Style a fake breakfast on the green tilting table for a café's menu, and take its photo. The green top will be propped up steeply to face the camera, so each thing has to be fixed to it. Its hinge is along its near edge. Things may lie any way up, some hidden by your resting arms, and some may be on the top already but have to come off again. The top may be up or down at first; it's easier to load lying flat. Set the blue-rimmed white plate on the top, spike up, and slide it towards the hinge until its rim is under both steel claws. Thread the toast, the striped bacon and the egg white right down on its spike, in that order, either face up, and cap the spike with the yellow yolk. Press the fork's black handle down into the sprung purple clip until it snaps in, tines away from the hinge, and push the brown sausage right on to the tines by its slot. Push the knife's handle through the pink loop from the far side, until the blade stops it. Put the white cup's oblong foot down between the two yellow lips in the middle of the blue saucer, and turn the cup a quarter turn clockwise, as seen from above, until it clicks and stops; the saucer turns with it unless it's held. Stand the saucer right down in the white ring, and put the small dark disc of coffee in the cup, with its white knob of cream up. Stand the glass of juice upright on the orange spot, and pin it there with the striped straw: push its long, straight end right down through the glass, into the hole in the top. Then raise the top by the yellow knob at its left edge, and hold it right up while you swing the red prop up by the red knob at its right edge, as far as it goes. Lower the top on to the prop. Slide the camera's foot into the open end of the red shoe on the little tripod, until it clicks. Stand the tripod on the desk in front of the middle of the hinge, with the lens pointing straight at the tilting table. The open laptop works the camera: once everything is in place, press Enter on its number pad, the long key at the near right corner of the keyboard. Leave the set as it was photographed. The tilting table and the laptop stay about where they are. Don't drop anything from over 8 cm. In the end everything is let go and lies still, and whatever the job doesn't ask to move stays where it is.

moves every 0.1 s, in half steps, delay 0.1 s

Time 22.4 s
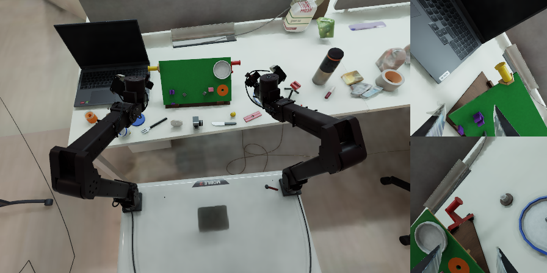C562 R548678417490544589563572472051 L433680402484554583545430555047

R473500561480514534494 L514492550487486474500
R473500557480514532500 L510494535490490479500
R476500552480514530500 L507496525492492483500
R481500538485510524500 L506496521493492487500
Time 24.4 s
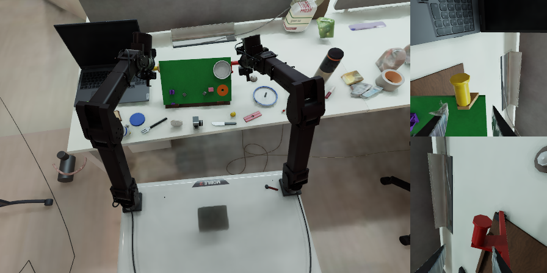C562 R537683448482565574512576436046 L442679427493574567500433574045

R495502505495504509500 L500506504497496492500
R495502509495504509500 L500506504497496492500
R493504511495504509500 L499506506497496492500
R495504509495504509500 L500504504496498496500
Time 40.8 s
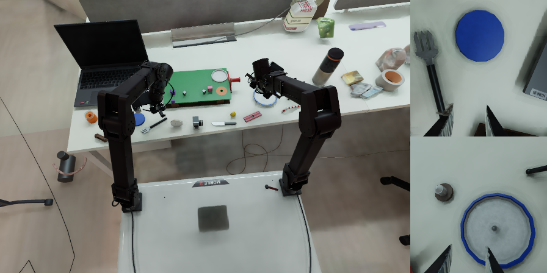C562 R562701421518579559581523445033 L441710388466594501455482587033

R529512489493490473500 L496506467489490505500
R525514493493490475500 L498508468489490505500
R523522491493492477500 L498508468489490505500
R521526492492492479500 L498510468487490505500
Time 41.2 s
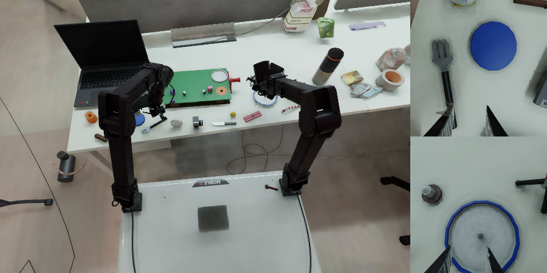C562 R565704421524577559586512450033 L440711384464593495451486586033

R519524496494494481500 L496512467487490505500
R513516493495496487500 L496516467487490505500
R511508491495498491500 L497518470487490505500
R509504491495500493500 L499512478490492503500
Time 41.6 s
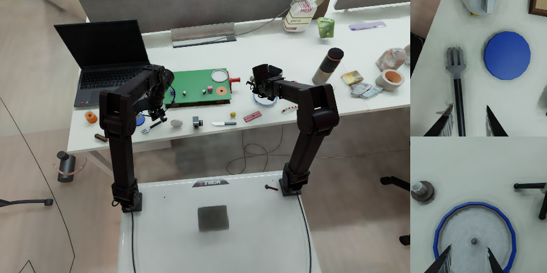C562 R566706422526576559588507452033 L440712380464592488447490584033

R509504491495500493500 L496512479490494503500
R509504491495500493500 L496512479490494503500
R509504491495500493500 L494514479492492503500
R507504491 L494516481492492503500
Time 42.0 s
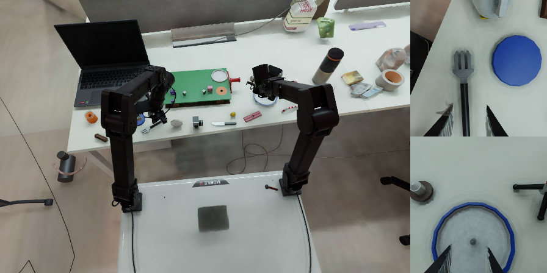C562 R567707421528576559588505452033 L440714378464592484445493583033

R505504495 L494516483491492505500
R502502496 L494518483489494505500
L494512485492496503500
L495504489496496504500
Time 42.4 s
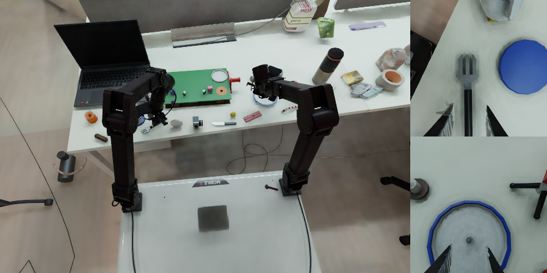C562 R567707421529576558588503452033 L440716377464591480443495582033

L497502490
L497502490
L497502490
L497500492
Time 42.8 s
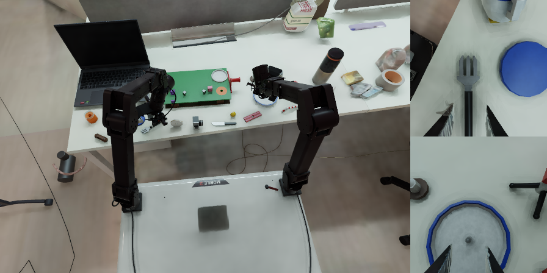C562 R567707421529576558588503452033 L440717376463591480442495581033

L497500494
L498500496
hold
hold
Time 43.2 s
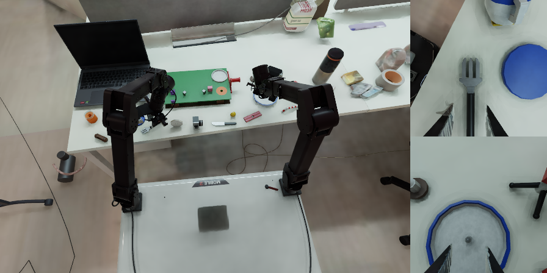C562 R567707421529576558588503452033 L440716375463590479441495581033

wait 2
R502508504
R501516508
R501522512
R500520514
